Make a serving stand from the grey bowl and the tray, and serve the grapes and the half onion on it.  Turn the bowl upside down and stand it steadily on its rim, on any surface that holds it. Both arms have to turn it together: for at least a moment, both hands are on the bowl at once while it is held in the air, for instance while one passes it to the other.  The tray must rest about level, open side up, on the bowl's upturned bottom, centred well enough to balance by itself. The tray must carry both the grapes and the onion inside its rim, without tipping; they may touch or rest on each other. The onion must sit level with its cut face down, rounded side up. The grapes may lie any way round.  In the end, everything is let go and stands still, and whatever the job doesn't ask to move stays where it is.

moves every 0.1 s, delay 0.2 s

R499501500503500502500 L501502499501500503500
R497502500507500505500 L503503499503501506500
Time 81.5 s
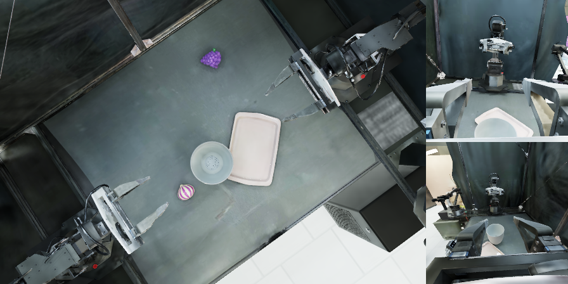C586 R535672283418499443443501582061 L471671237583491555445507583061

R494504499513500509500 L508507497506503514500
R492504500517500512500 L511509496509504520500
R489506500524500516500 L515512496512506527500
R487509500529500519500 L518514494514508532500
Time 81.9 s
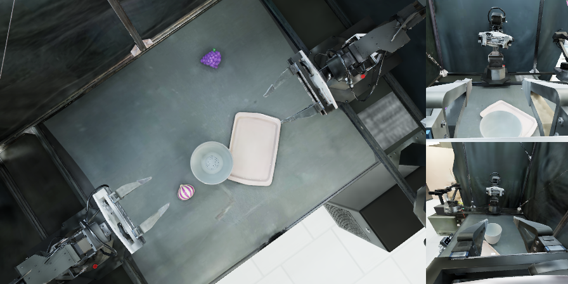C586 R534674282418500442443487581061 L472674237584499554446496584061

R485509500532499521500 L519515494516510535500
R485510500532498521500 L518515494517511536500
R485511500533497521500 L518515494516512535500
R485510498533495521500 L518514493515513534500
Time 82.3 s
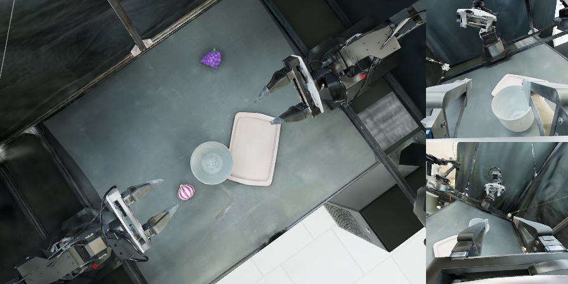C586 R530677281419503442450446568061 L477681235584525548463461584061

R484509498532493521500 L518513493515513534500
R483507498531492522500 L518513493516513534500
R482505498531491523500 L518512494517514533500
R482505498531490522500 L517511495518514533500
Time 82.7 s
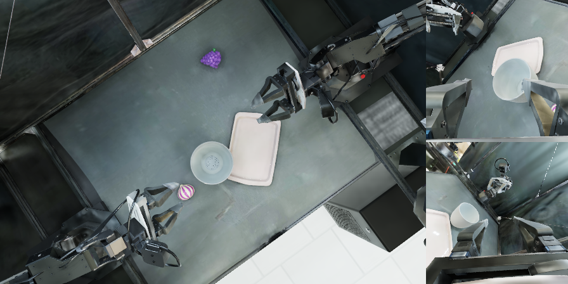C586 R525684280422508439465412533061 L482689233574552543501436577061

R481505498530488522500 L517511495518514533500
R481506498529486522500 L516511494518514533500
R481507499528484522500 L516510495518514532500
R481507499527482522500 L516508495518513531500
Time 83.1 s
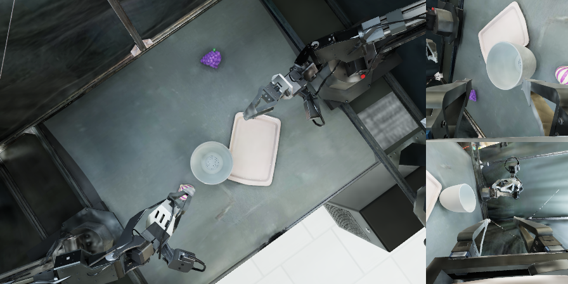C586 R520688279428515432489401490061 L487695232554571545544431557061

R482507499526480522500 L515509496519513532500
R482506499524479522500 L515509496520512532500
R483507498523477522500 L516510496520511532500
R483506499522475522500 L516510496521511532500
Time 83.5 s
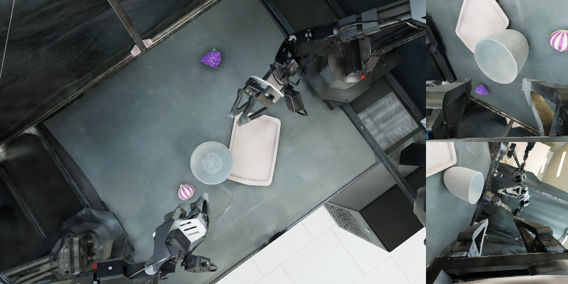C586 R514693278440523423521412457061 L491702230530578555579448532061

R483506499520474523500 L516512497521510531500
R483507500519474523500 L515514498522509531500
R484507500518473524500 L513517500519506525500
R485507500517472524500 L511520501516505520500
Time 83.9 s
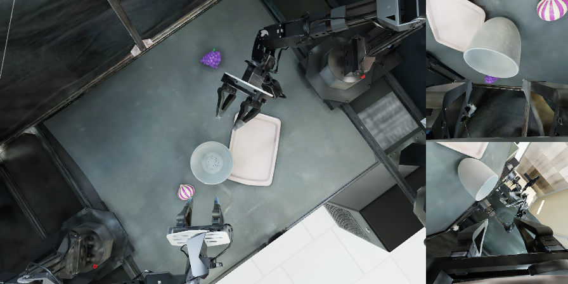C586 R509699277459532415557436449061 L496709229506570571598482510061

R485507500516471523500 L508513502509503510500
R485508500515471524500 L505507503504501503500
R485510499514471524500 L505499501
R485511498514470524500 L504495500
